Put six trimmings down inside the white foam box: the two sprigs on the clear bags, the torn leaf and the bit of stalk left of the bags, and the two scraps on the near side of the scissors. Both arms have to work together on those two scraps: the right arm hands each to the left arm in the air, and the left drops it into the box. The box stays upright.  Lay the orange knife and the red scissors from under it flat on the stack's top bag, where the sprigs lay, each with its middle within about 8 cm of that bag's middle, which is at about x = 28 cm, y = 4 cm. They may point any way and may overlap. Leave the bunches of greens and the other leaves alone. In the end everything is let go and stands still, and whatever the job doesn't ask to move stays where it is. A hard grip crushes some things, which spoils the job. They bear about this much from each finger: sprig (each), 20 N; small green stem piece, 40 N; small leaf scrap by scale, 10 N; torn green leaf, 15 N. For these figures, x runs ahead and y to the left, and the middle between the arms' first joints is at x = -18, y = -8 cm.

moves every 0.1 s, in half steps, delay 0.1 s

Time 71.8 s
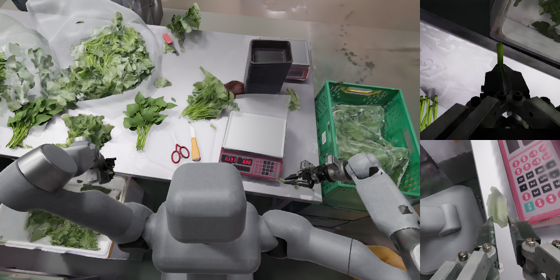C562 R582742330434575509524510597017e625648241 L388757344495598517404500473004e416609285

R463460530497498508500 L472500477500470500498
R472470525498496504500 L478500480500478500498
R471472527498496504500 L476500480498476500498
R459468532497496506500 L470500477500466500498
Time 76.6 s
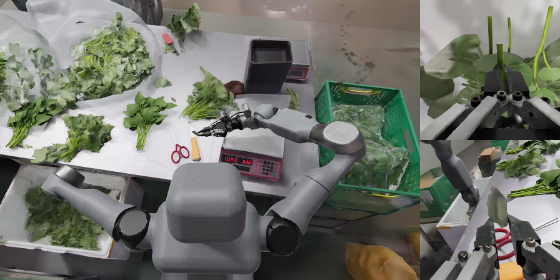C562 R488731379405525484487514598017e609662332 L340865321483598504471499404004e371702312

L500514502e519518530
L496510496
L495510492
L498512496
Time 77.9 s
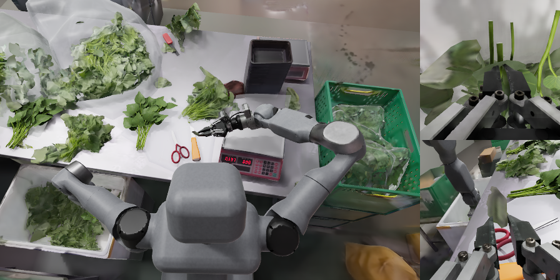C562 R488731379405525484487514598017e609662332 L340869321483598504471499404010e375707317

hold
hold
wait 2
L502478500
L502456500
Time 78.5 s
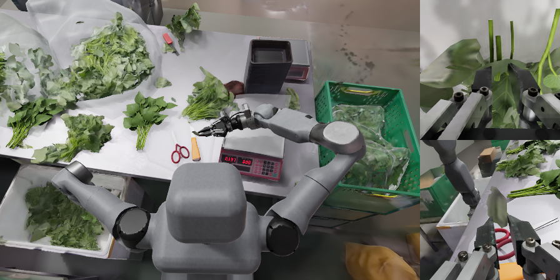C562 R488731379405525484487514598017e609662332 L340868321483598504471499404019e374705316

L504424502
L508404503
L511390505
L513386507
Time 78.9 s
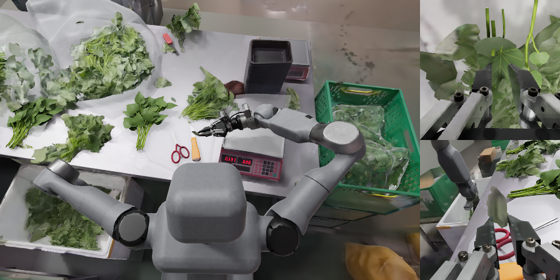C562 R488731379405525484487514598017e609662332 L339852320482598504471498404019e370689312

L515384507
L515384507
L517384504
L518384502e538390496
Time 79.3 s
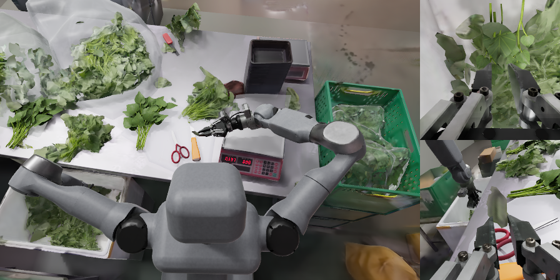C562 R488731379405525484487514598017e609662332 L341829321483598504471499404019e371666306

L524386502e546392493
L530388501
L535390505
L539392504
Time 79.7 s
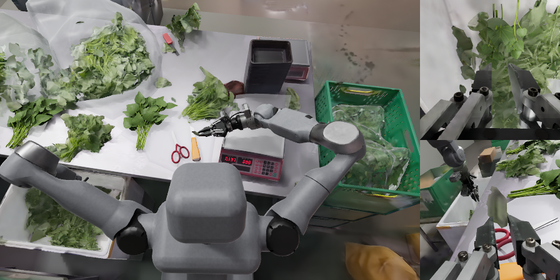C562 R488731379405525484487514598017e609662332 L345805322483598504471499404019e381644306

L545392506
L547394505
L553396507502500498500
L555398509e577422446
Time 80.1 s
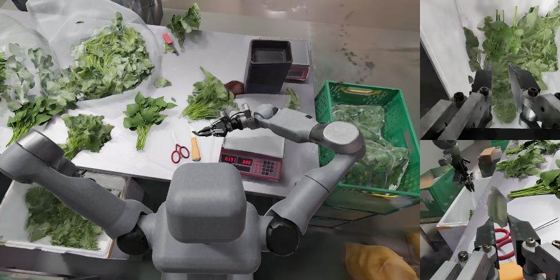C562 R488731379405525484487514598017e609662332 L354783323483598504471499404019e397625302

L562404514504504496500e574432438
L568408521505508493500
L566422522506510495500
L567432526506512495500
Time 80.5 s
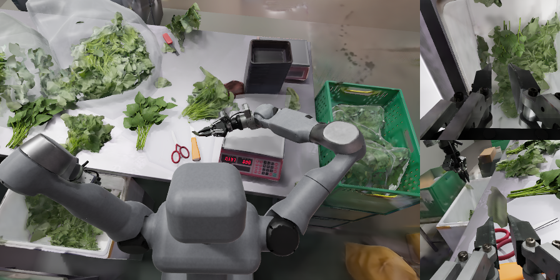C562 R488731379405525484487514598017e609662332 L366764326486599507468502405019e412612291

L567448526505512491500
L559456526507512493500e518484434
L559462524507512493500e503490427
L565464530507514491500
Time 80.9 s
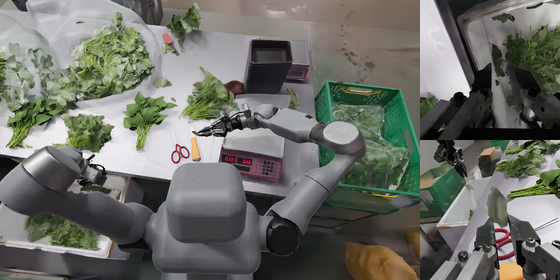C562 R488731379405525484487514598017e609662332 L379753331492599511461507408019e420607281

L565468530507514491500
L563470528509516491500e486504439
L563476528509516489500e469510433
L568478533509516489500
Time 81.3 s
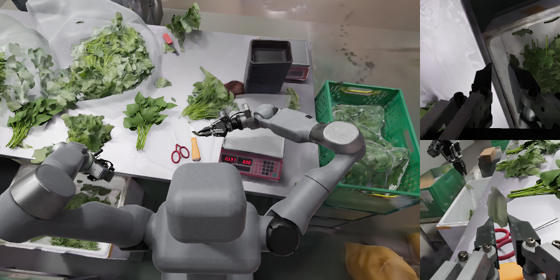C562 R488731379405525484487514598017e609662332 L391747336500599517452514413019e420606270

L568478533509518489500
L567478529509518489500e470516459
L565480530509518489500e460520458
L568478533511518489500
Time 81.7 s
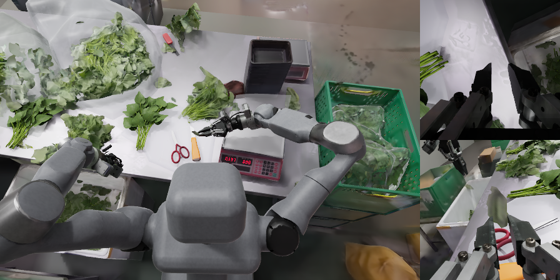C562 R488731379405525484487514598017e609662332 L404743342510597522444523420019e415608263

L565478530509518489500
L567480529509518489500e460522480
L567480531509518489500e450528481
L567476531509518489500
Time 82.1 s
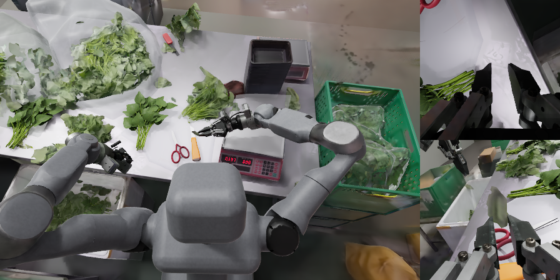C562 R488731379405525484487514598017e609662332 L417740348521594525437533429019e409612259

L565476530509518489500
L565478532511518489500e451530497
L565480530509518489500e442536502
L565478532509518489500
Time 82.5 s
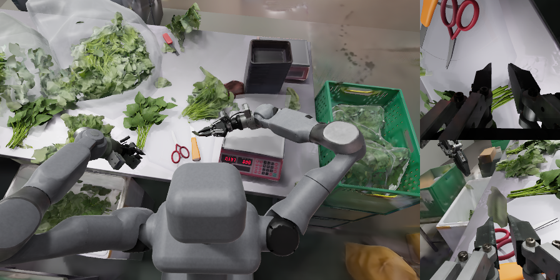C562 R488731379405525484487514598017e609662332 L431736354532591528432542440019e400617259

L563478532509516491500
L565480528509516491500e454532521
L565478530509518489500e444542522
L567476529509518489500
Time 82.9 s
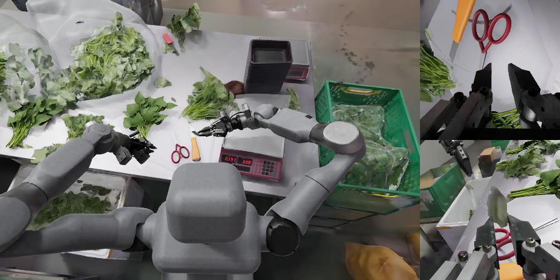C562 R488731379405525484487514598017e609662332 L444732360542586529429551451019e392622262

L563478530509516491500
L563480530509516489500e462536540
L563480530509516489500e456542545
L565478530509518489500
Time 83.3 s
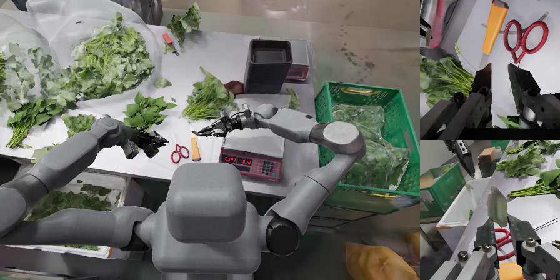C562 R488731379405525484487514598017e609662332 L457728366552581528429559462019e385628270

L561480528509516491500
L551484523507512493500
L536488517504508496500e483524532
L527490513504508496500e481526528
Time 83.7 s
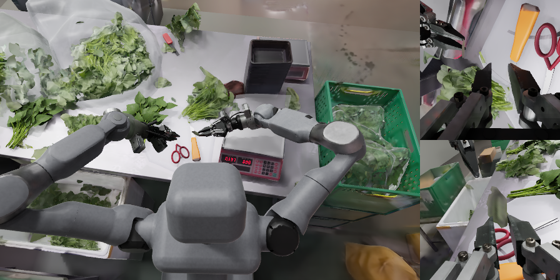C562 R488731379405525484487514598017e609662332 L468725370559576527429565473019e382632278

L529488513503508494500
L525490512504506496500
L517494508
L513496507502504500500e489516513
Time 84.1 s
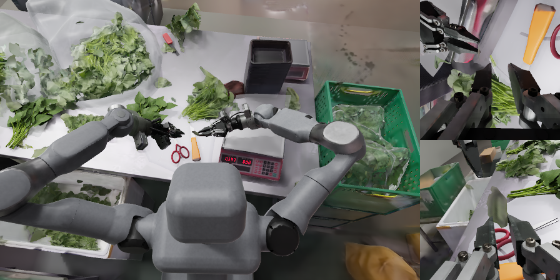C562 R488731379405525484487514598017e609662332 L473723373563573525430568477019e380635283

L515494507e485522516
L515492509504504498500
L515492507504504498500
L513496507
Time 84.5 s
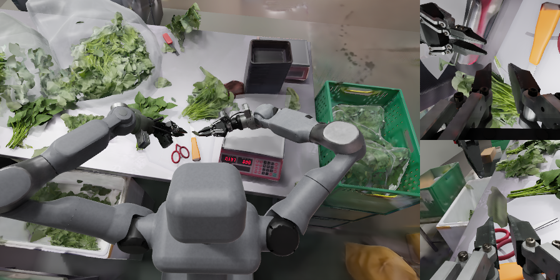C562 R488731379405525484487514598017e609662332 L475722374564573525430569479019e378637285

L513496507502502498500
L508496503e495510507
Le492510503
hold
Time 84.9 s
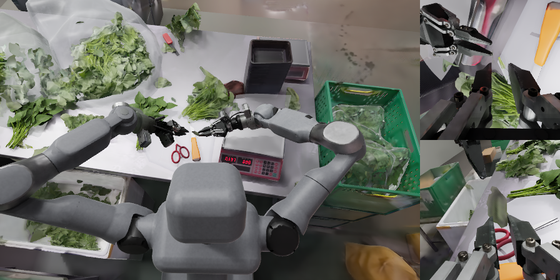C562 R488731379405525484487514598017e609662332 L477722375565572524431570481019e378638287

hold
hold
L515506507
L525512510
L519512506
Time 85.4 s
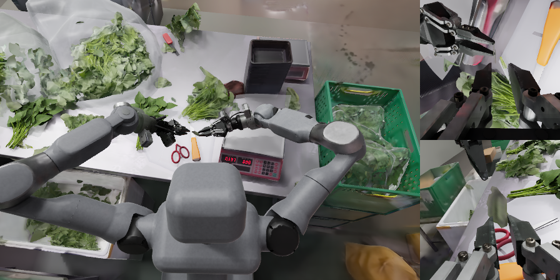C562 R488731379405525484487514598017e609662332 L479722376565572525431570481019e378638288

L515512507
L515512509e500508522
L515512505e498510520
L510506503
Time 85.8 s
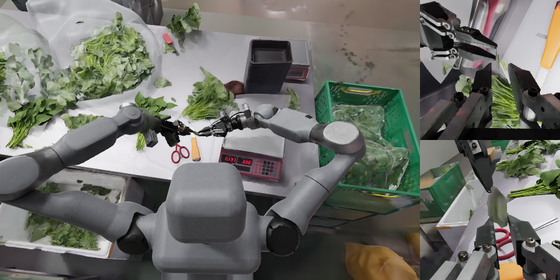C562 R488731379405525484487514598017e609662332 L482725377565572525431569481019e380638293

L510506503
L511508505
L510510503
L506506503
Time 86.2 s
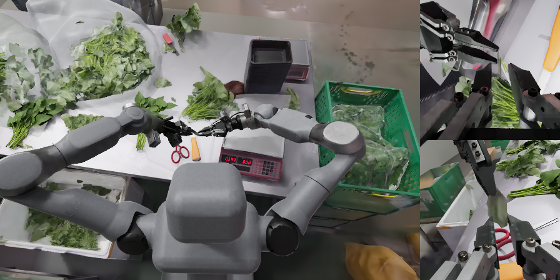C562 R488731379405525484487514598017e609662332 L484727377565572525431570481019e380638295

L504504502
L506504503e497510508
L504504502500502500487e495510509
L502500502500502500487
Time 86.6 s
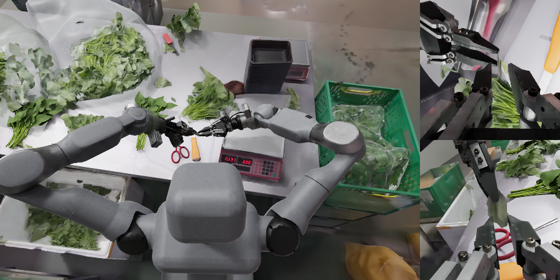C562 R488731379405525484487514598017e609662332 L485728378565572524431569481017e381639297

L500498502500500500492
hold
hold
hold
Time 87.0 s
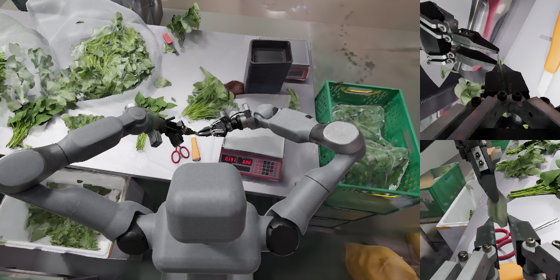C562 R488731379405525484487514598017e609662332 L485728378565572524431570481003e380639297

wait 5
R500500500500500502516
R500500500500500502516
R502502500500500500512
hold
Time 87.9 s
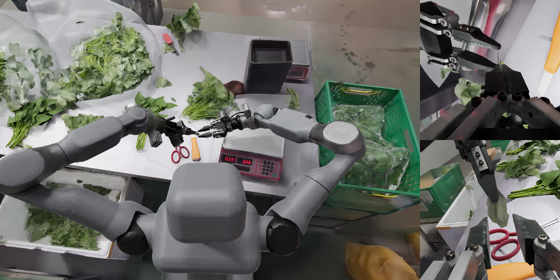C562 R488731379404525484487514598030e609662332 L485728378565572524431570481003e380639297

hold
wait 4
R520494500500500498500 L483486494
R542490500500502496500 L469472487
R556488492500504482500 L450476483500494500500
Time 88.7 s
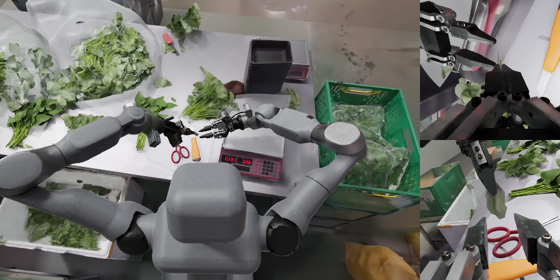C562 R491730379405526484487514598032e610661330 L483726377565572524430569481003e379640294

R560490476501504470500 L440486478498490500500
R559480470503504468500 L439502472494488501500
R559482468503504466500 L439514472494486501500e452570442
R559482468502504464500 L439522470492486501500e450586443
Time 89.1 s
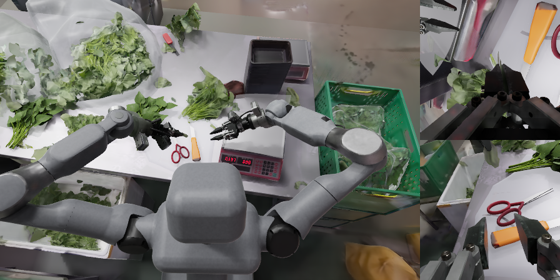C562 R504729375412546486494517598032e616652319 L471724372562573527431568475003e372647282

R559482466502504464500 L443520472492486499500
R559482466502504464500 L441518474494484499500
R557484466502504464500 L441518474494484501500
R559484468503504466500 L445518471494486501500
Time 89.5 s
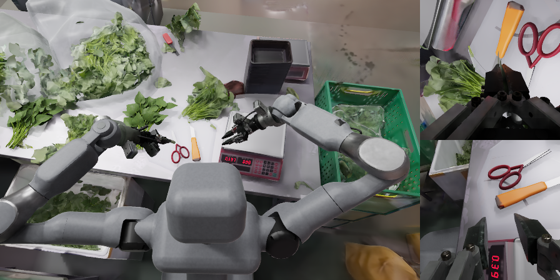C562 R517727368427568489502518598032e617641306 L457729366558576530434565463003e364664270

R559488468503502466500 L445516473496486498500e507496431
R562492472503502470518 L441518474494486499500e525438425
R564494474503502472518 L433524471492484503500
R564496476501502474513 L435526470492484501500
